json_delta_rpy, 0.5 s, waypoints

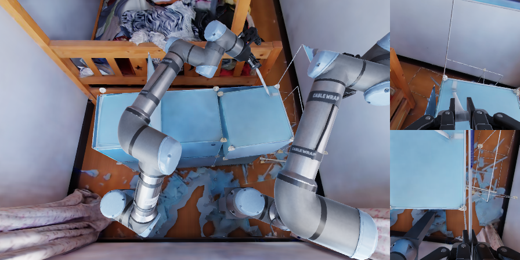R 363 -590 1086, 0 0 -100, 11 -99 0, 5. L 595 -359 1043, 8 -73 -67, -96 -23 15, 20. Camera -31 -54 1786, 37 -1 -93, -2 -100 0

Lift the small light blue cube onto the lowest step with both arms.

{"right": {"position": {"x": 0.3, "y": -0.1, "z": -5.6}, "rotation": {"roll": 0.1, "pitch": -0.1, "yaw": 0.0}, "grip": 0.00}, "left": {"position": {"x": 0.3, "y": -0.2, "z": -6.9}, "rotation": {"roll": 0.1, "pitch": 0.1, "yaw": -0.1}, "grip": 0.00}}
